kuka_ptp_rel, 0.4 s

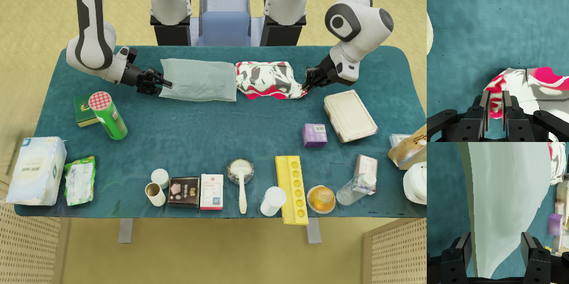R joints -16 27 -6 -133 65 109 65, 437 -236 55, 7 87 -49, 4 49 87, 45. L joints 12 12 -1 -145 -43 145 4, 425 280 51, 1 -41 -91, 1 -91 41, 11. Camera 1098 -63 943, -45 0 -89, 0 100 0

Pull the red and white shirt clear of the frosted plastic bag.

R: PTP_REL {A1 -3.54, A2 4.20, A3 -2.58, A4 7.22, A5 -4.60, A6 -4.64, A7 0.76}
R: GRIP(7.2)
L: PTP_REL {A1 4.27, A2 -0.27, A3 4.24, A4 0.01, A5 3.56, A6 -2.88, A7 4.82}
L: GRIP(0.0)
